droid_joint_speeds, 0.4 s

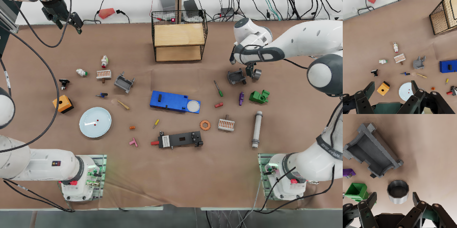R joints 10 35 8 -102 -31 113 -33, 559 -445 68, -17 -46 -87, 94 -33 -1, 83. L joints 0 3 -5 -99 2 101 12, 574 487 398, -1 5 -100, -28 -96 -5, 83. Camera -57 34 1055, 33 2 -94, -1 -100 -2

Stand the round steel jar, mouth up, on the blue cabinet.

[-0.01, 0.00, 0.01, 0.00, -0.01, 0.00, 0.00, 0.00, 0.00, 0.00, 0.00, 0.00, 0.00, 0.00, 0.00, 0.00]
